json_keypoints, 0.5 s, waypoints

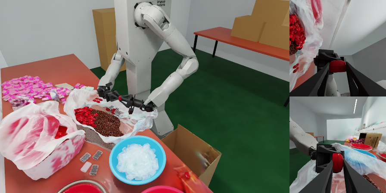R 310 233 244, -28 94 20, 96 28 3, 23. L 301 252 241, 76 -58 28, -12 30 95, 39. Base. Camera 722 1207 967, -45 -69 -56, -84 55 0
{"right": {"points": [344.0, 120.6, 219.7, 289.6, 227.2, 243.1, 330.7, 239.3, 244.5]}, "left": {"points": [209.0, 321.3, 206.8, 297.1, 260.6, 268.6, 304.3, 242.9, 213.0]}, "base": [0.0, 0.0, 0.000]}

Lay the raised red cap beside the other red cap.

{"right": {"points": [343.3, 120.9, 220.3, 280.0, 224.8, 243.6, 338.7, 242.0, 245.7]}, "left": {"points": [209.3, 321.5, 206.3, 297.7, 259.3, 264.1, 303.7, 244.2, 217.5]}, "base": [0.0, 0.0, 0.001]}
